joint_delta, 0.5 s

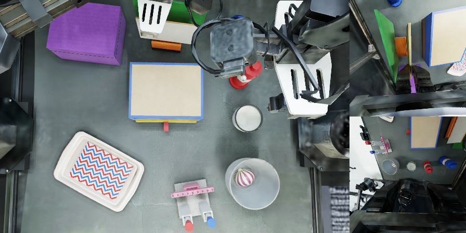R joints -20 -5 -9 9 107 -15, 78 -171 319, -17 -2 -98, 98 -3 -17, 62. L joints 32 36 -36 -2 91 37, 270 33 142, -4 1 -100, -99 12 5, 5. Camera -5 -1 700, 8 -3 -100, 0 -100 3

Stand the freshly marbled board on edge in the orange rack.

R500500500500500500501 L497505523503478498495
